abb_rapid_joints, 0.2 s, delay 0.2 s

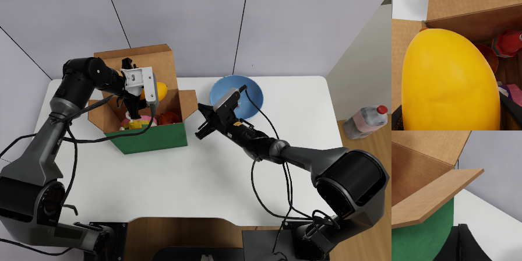R joints 36 103 -46 -11 -38 5, 373 2 200, 69 67 -26, 70 -72 0, 0. L joints -13 95 -88 -17 65 74, 382 159 272, 32 -34 -88, -95 -17 -27, 62. Camera 1 -3 862, 41 3 -91, 0 -100 -4
T_ROB_R: MoveAbsJ [36.2,102.8,-45.5,-10.9,-38.3,4.8], vmax, fine, tool0;
T_ROB_R: g_MoveTo 0.0;
T_ROB_L: MoveAbsJ [-13.2,94.7,-88.3,-16.8,64.6,74.5], vmax, fine, tool0;
T_ROB_L: g_MoveTo 62.0;

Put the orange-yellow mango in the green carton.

T_ROB_L: MoveAbsJ [-15.1,96.6,-89.1,-15.6,65.9,73.0], vmax, fine, tool0;
T_ROB_L: g_MoveTo 55.0;
